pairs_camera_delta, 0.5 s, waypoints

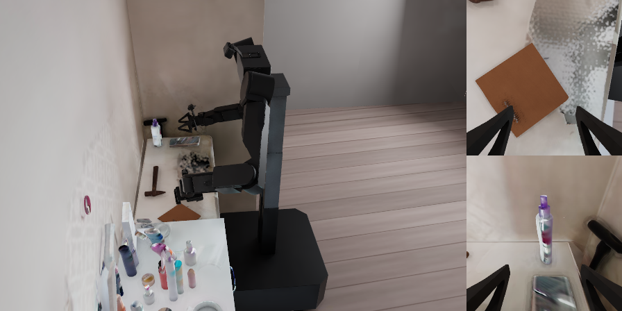R -298 -173 2306, -97 22 4, -9 -56 82, 80. L -198 199 1810, -11 51 85, 97 -15 21, 70. Base. Camera 1292, 0 -83 -56

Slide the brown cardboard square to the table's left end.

R: position x=+0 y=+0 z=+0 rotation rx=+0.1 ry=+0.0 rz=+0.0 grip=+1 | L: position x=+5 y=-2 z=+0 rotation rx=+0.1 ry=+0.3 rz=+0.1 grip=+1 | base forward=+0 left=+0 turn_left=+0.0
